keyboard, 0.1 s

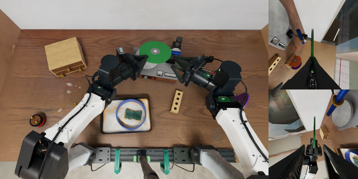R 161 508 291, -74 17 65, 0 97 -25, 46. L 43 516 321, 75 17 64, 0 -97 26, 5. Camera 786, 0 94 34, 100 0 0

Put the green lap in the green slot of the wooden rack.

R> a4 f1 w4 z3 L> x5
